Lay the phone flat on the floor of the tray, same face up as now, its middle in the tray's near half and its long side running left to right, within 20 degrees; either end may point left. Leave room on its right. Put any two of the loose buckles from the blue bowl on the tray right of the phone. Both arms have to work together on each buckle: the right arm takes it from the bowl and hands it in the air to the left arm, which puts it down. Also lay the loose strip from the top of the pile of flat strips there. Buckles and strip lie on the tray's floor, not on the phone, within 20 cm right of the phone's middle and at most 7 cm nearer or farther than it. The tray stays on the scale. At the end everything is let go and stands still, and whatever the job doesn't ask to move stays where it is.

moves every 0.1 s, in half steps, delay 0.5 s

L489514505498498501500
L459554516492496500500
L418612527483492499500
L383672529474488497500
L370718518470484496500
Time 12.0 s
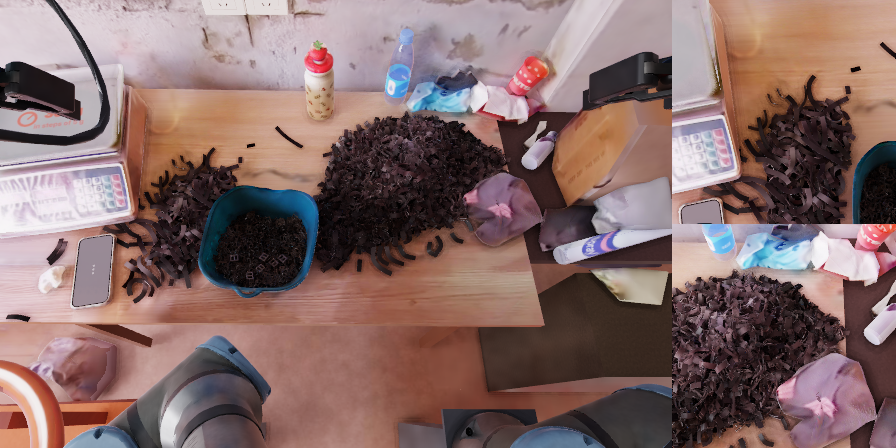C564 R580582329498587549600500503087 L418585326501589546600500498088

L376752495466484497500
L396764469464484498500
L422760445463486496500
L448736427465486495500
L474698422470490496500
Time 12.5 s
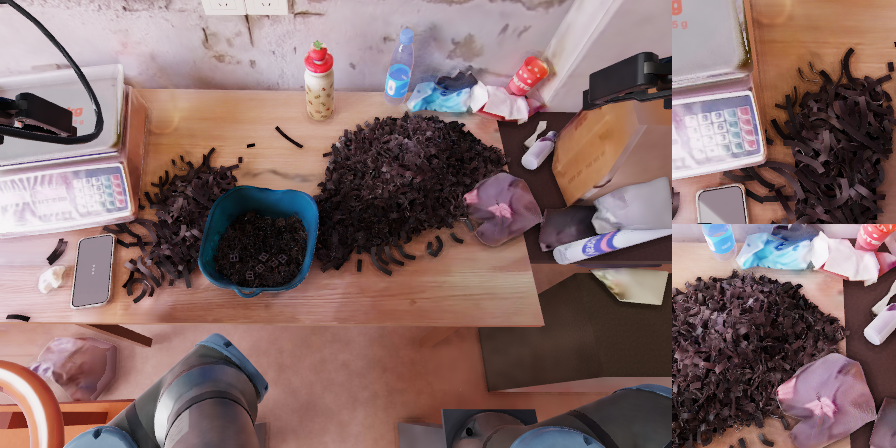C564 R580582329498587549600500503087 L399612331499594533600500505088

L491648430477492498500
L499592452487496497500
L502540477493498498500
L500510494
hold
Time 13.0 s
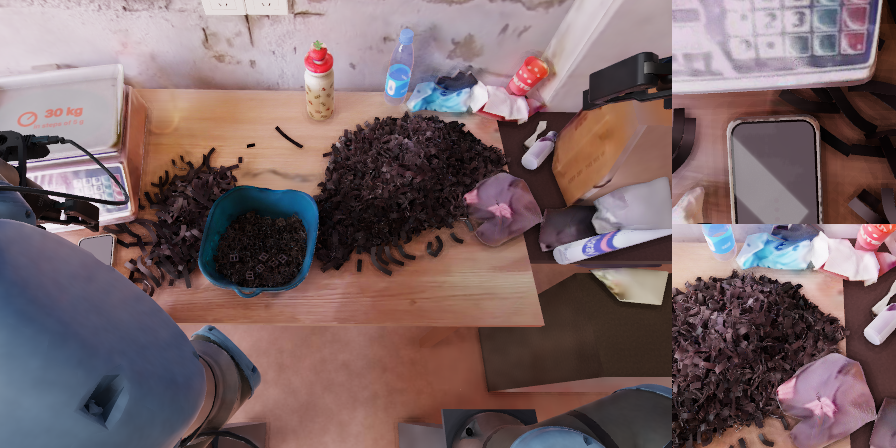C564 R580582329498587549600500503087 L382668319499600506599500516088

hold
hold
hold
L498508501
L497514503
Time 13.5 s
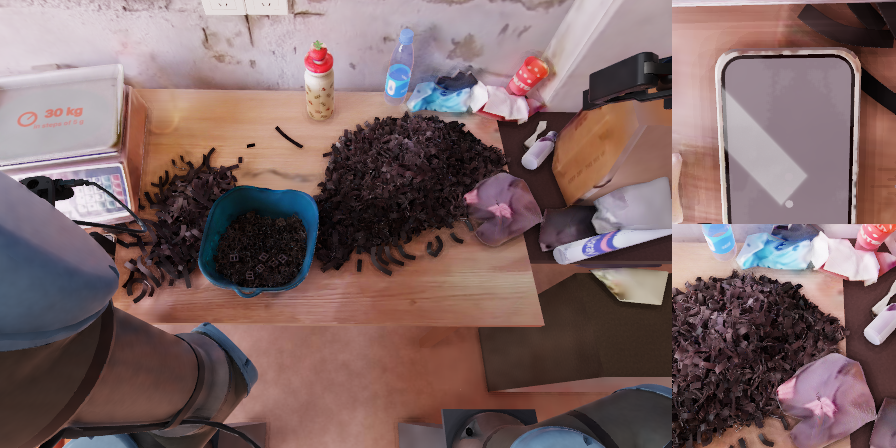C564 R580582329498587549600500503087 L382679313500600500598500518088

L493518504
L495516504
L495514504
L497512503
L497512503
L497510503
L497510503
